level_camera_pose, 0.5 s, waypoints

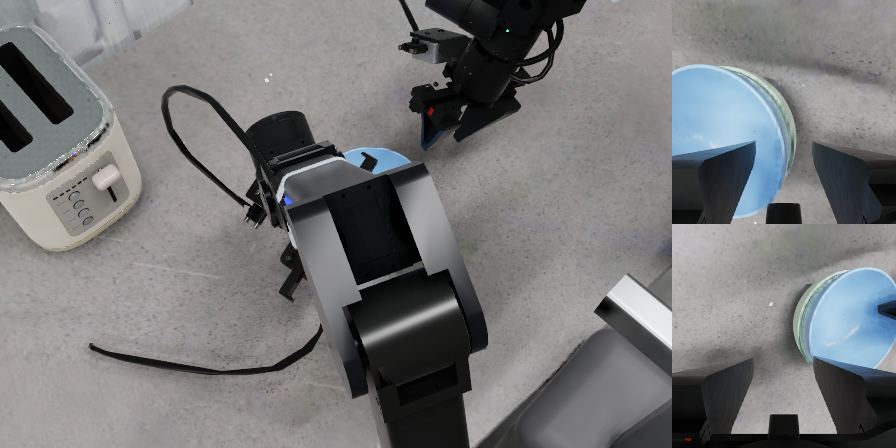R 125 837 518, -31 93 -21, -80 -37 -46, 50. L 10 870 404, 21 94 26, -55 33 -77, 43. Camera 943, 0 90 44, 100 0 0
R531709380469593479420463454050 L502717351521594526445533423043

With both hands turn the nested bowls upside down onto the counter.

R525720374456584467430445454050 L502719352524592530447538424044
